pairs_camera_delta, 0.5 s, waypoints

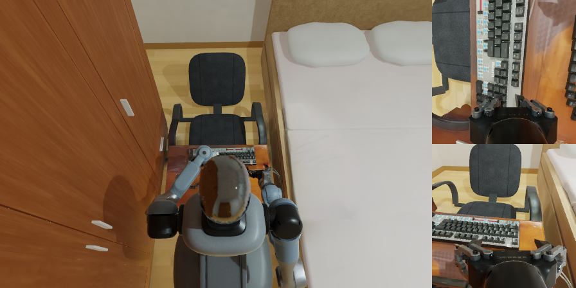R 234 125 1494, -13 -42 90, 99 -14 8, 104. L -103 102 1574, -14 16 98, 7 99 -16, 26. Camera 1526, -1 -46 -89

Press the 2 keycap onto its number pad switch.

L: position x=-27 y=+92 z=-31 rotation rx=+1.0 ry=+2.7 rz=+2.7 grip=+1
